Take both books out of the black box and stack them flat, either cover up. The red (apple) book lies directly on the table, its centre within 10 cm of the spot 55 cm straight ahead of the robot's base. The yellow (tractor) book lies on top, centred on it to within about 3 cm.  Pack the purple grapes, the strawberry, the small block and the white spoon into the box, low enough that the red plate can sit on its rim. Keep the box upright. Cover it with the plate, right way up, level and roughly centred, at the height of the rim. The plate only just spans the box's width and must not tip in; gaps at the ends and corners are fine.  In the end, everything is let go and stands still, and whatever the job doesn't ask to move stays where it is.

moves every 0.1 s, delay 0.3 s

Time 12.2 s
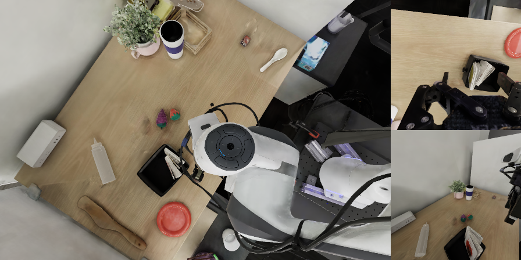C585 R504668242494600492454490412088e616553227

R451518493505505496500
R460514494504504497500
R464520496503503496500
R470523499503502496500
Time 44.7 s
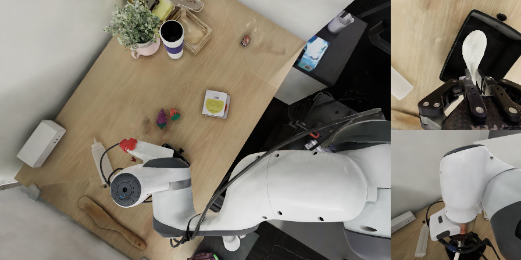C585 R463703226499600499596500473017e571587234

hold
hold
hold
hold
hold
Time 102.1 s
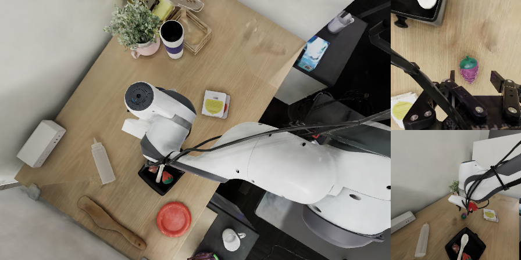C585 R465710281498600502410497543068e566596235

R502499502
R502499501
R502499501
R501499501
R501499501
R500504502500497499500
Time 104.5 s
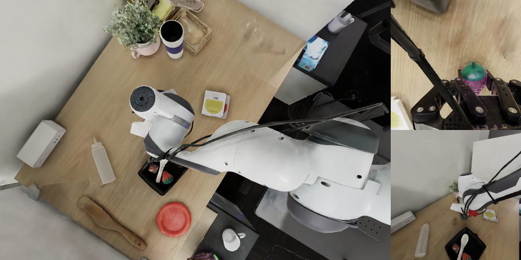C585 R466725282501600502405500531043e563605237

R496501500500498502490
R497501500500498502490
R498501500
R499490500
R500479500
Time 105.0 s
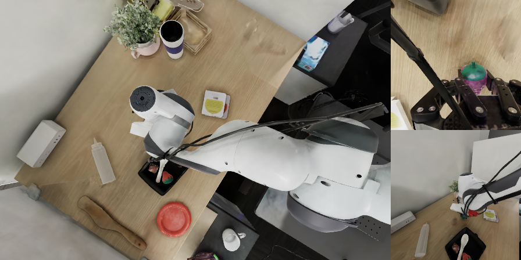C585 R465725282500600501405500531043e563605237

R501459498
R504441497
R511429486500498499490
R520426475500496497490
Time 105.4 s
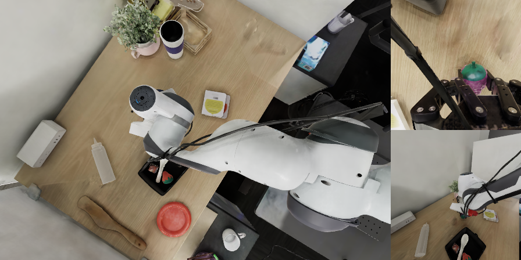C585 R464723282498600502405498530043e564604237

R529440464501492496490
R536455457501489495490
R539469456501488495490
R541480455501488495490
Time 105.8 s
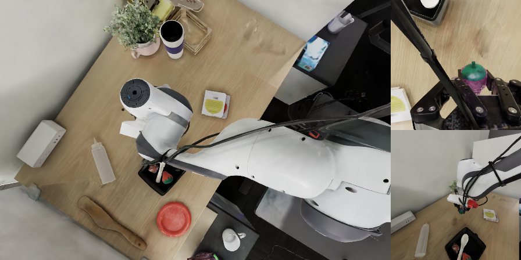C585 R461706279494600500404495528043e567596236

R541485455501488496490
R539488455502488497490
R537488455502488498490
R536488454502488498490
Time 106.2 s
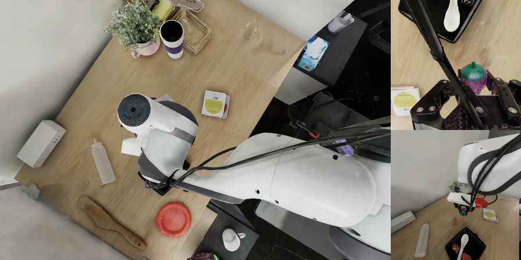C585 R465697266496600499402497517043e572585230

R536488455501488499490
R535488455501488499490
R535489455501487499490
R534489458502488499490
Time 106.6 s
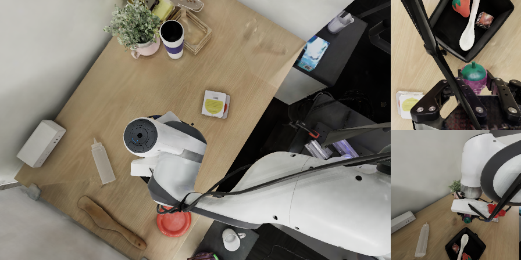C585 R471695252498600498400498506043e577578225

R529499463502489500490
R524506470502491500490
R520512478502492500490
R517509488502494499490
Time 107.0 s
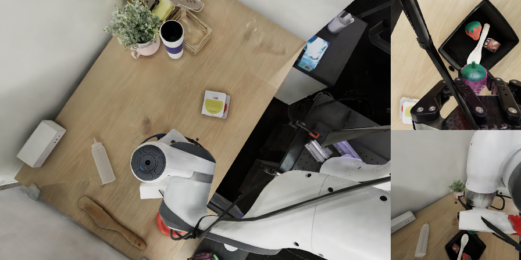C585 R476693238498600497400498495043e581573222

R513510496502496499490
R509510500503498500490
R506512502503498500490
R506514501
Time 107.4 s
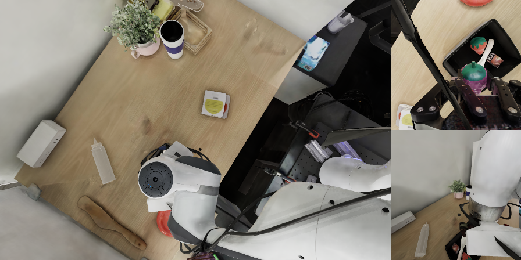C585 R478696230498600496401498488043e583572220

R505514501
R505510501
R504508501
R503507501
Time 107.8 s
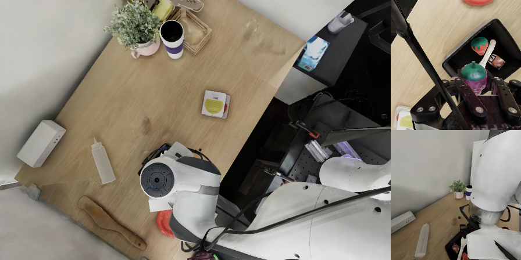C585 R479699230498600496401498488043e582573219

R502508501
R502507501
R502505501
R502503501
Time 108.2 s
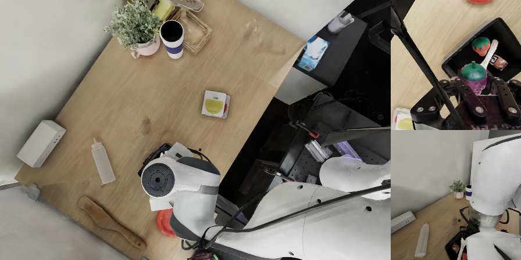C585 R479701230498600497401498487043e581574219

R502501501
R502500501
R502500501
R502500501
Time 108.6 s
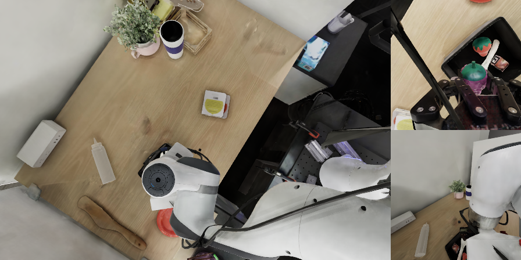C585 R479703230498600497401498487043e580575219

hold
hold
hold
hold
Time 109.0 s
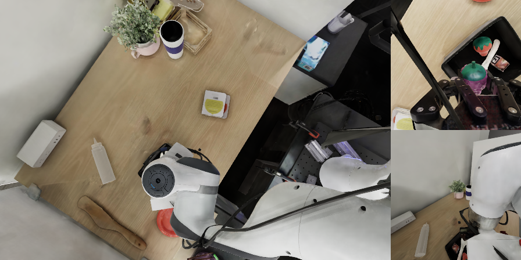C585 R479703231499600498401498486043e580575219

hold
hold
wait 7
R500508499
R500517499
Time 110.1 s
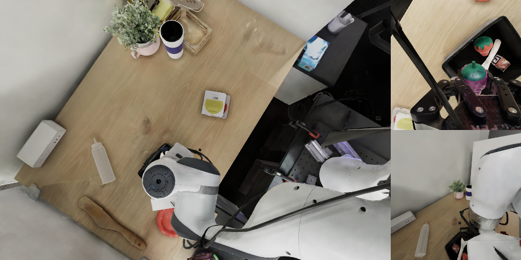C585 R479703231499600498401498486043e580575219

R500528499
R499538499
R498539499
R497537497
R495529495
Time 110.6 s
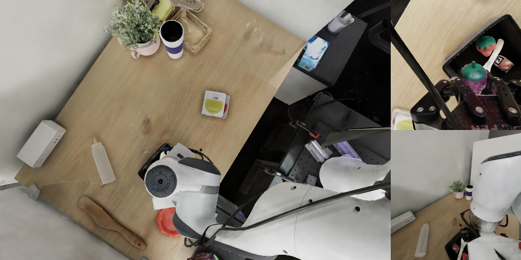C585 R480707231499600499401499486043e579576218

R494521494497501500490
R493515494497501500490
R492511494496501501490
R491509494496501501490
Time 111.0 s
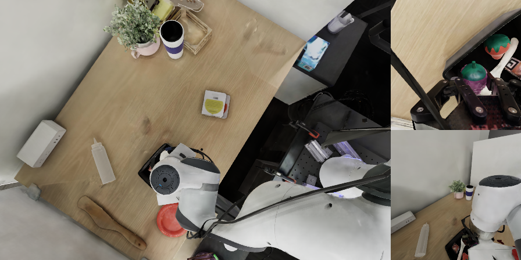C585 R481717232499600501401499486043e575580218

R491508494496501501490
R492506494496501501516
R492505494496501501516
R492505494496501500516
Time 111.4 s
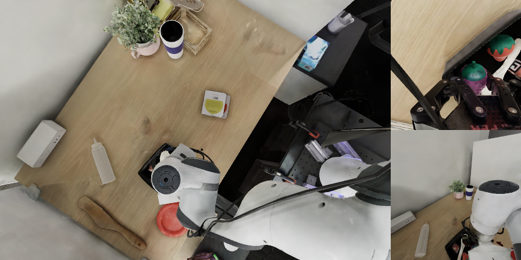C585 R481719232499600502401499486043e574581218

R492505494496501500509
R492505494496501500500
R493505494496501500500
R493505494496501500500
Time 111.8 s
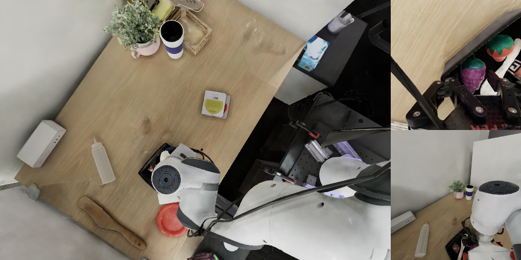C585 R481719232499600502401499486058e574582218

R493505494496501500500
R493505494496501500500
R493505494496501500500
R493504495496501500500
R498491497
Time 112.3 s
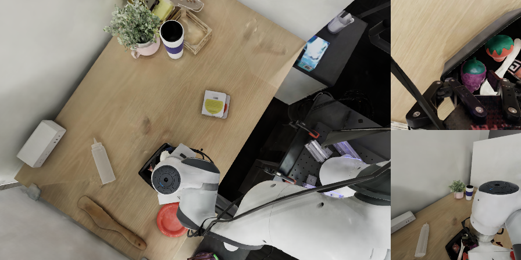C585 R481719232499600502401499486058e574582218

R503477499
R506454498
R509434496
R513434487498493501500
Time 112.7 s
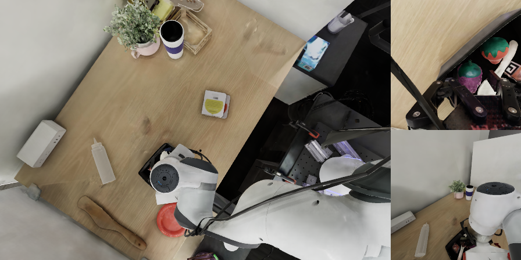C585 R479720231498600499401498488058e574582218

R518443480498487503500
R525466469498481505500
R529485460497476506500
R528495456497474508500
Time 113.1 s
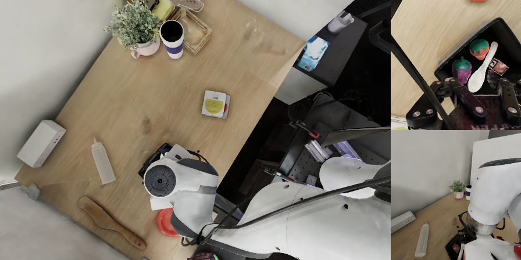C585 R476705229495600497401495486058e579576219

R527499455496474509500
R525499457496474510500
R524497458495474510500
R523496459495474510500
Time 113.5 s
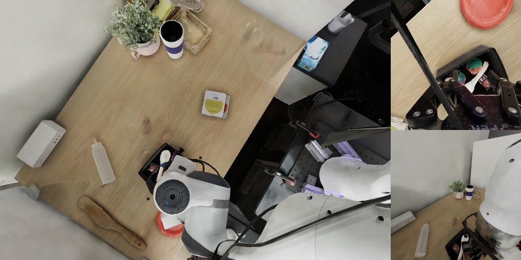C585 R480701216490599492407488465058e585570218

R523495460496474511500
R521497462496474511495
R520499464496474511495
R515508471497479509500
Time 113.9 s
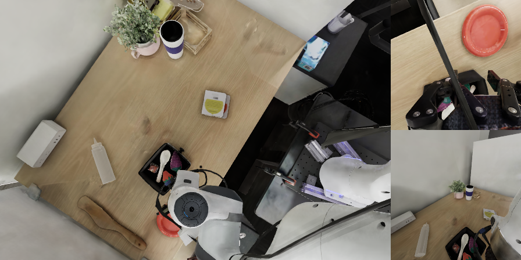C585 R484702202483597483421476443058e587569218

R511514479499484507500
R507517487500490505500
R503520493501494503500
R500520497501496502500
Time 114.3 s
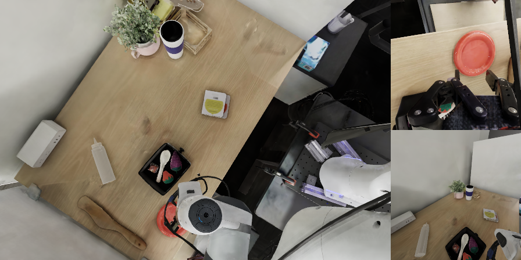C585 R487703189479594473439466429053e587568220

R498518499501497501500
R496515499
R495512499
R496509499
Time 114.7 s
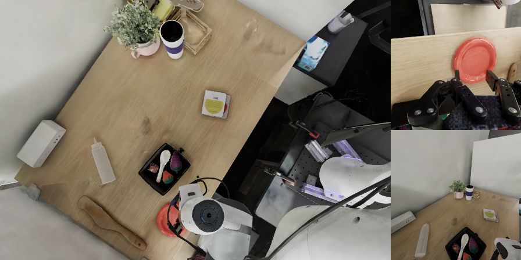C585 R488708187479594472443465425053e584571221

R496508499
R496508499
R496509499
R497508499
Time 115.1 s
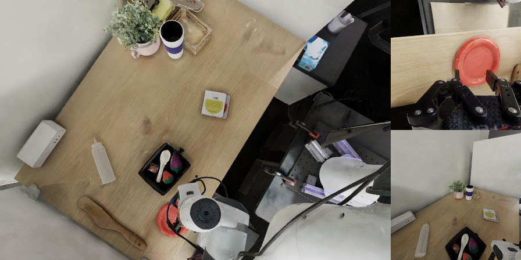C585 R487712186479594472444465425053e581573221

R498506499
R498503500
R499501500
hold
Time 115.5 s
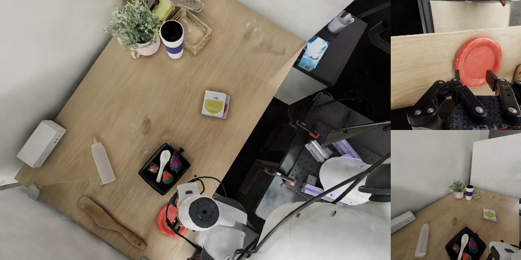C585 R486714186479594472443465425053e580575221

hold
hold
R500509501
R500517502
R500524502
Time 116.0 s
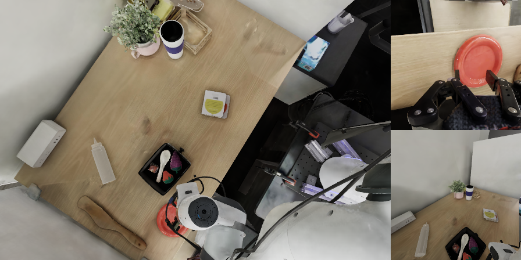C585 R486714186479594472444465425053e579575221

R499527502
R498523501
R497519500
R497512500
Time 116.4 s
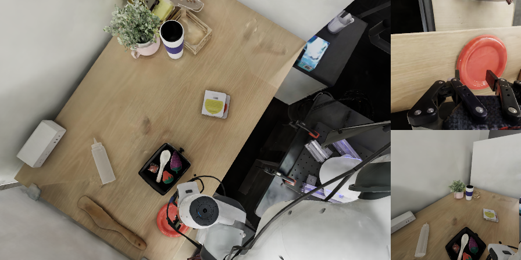C585 R486719187479594472445465424053e578577221

R497507499
R498504500
R499503500
R499503500
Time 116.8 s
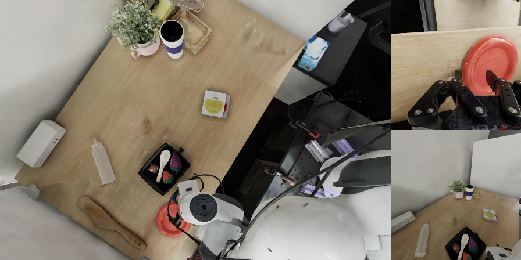C585 R486724187479594472445465424053e574581222

R499504500
R498505499
R498506498
R497507497
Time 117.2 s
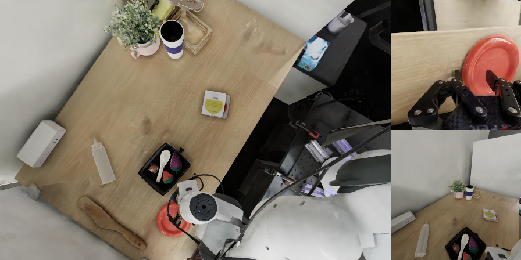C585 R486725187479594472445465424053e574582222

R497508496
R498508497500500501460
R499509498500500500460
R500509498500500500460
R502505499500500500461e498503500
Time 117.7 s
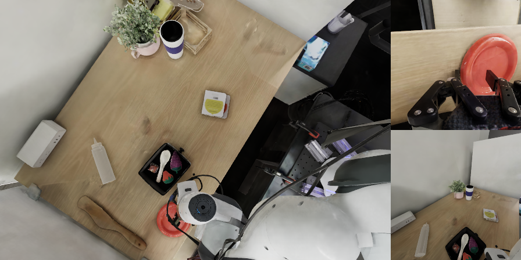C585 R485725186478593472445464425051e573583222

R501504499500499500471
R501503499500499500481
R501503500500500500484
R501503500500500500484
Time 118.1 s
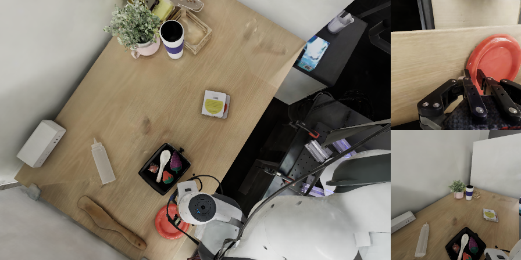C585 R485726186478593472445464425018e573583222

R501503500500500500484
R501503501
R501503501
R502503501
R502503501
R502496501
R502488501
R502482501
R502475501
R503474501
R506475500
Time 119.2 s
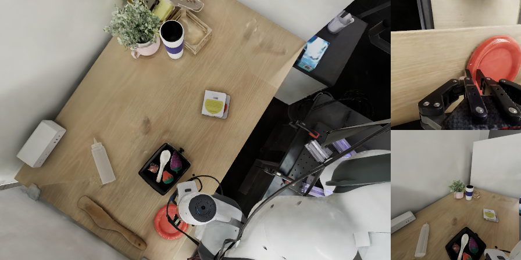C585 R484726186478593472445464424016e573583222

R509481500
R511487501500500497490
R513491501500500497490
R513492502500500497490
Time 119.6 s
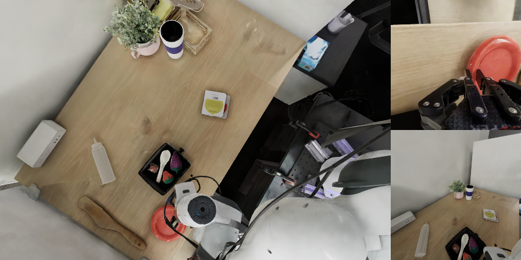C585 R482721186476593472446463424016e574581222

R513492502500500497490
R512492502500500497490
R512492502500500497490
R512492502500500497490
R512492502500500497490
R512491502500500497490
R510492502
R507493502
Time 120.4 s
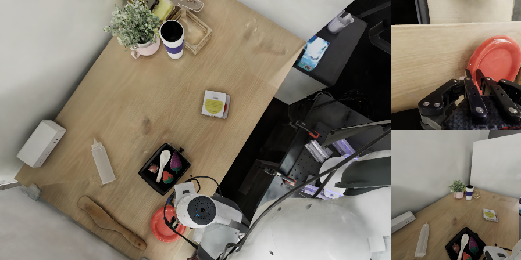C585 R482720185476593471447463424016e575580222

R505496502
R504498502
R504498502
R503498502
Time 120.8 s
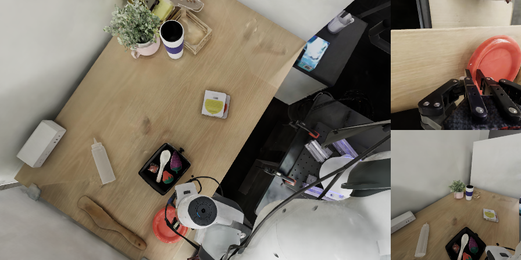C585 R484718185477593471447463424016e576579222

R503498503
R502498503
R502498503
R502499502
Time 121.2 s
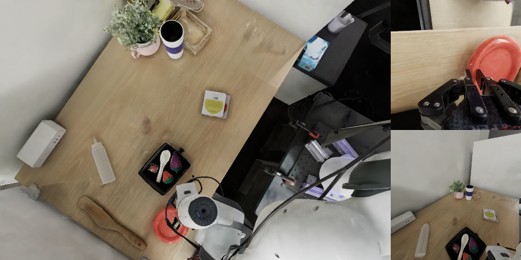C585 R485718185478593471446464424016e577578222

R502499502
R502499502
R502498502
R501498502
R501498502
R501499501
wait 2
R501487501
R501474501
R501457503
R502446506
R501452519501496500490
R500463532501492500490
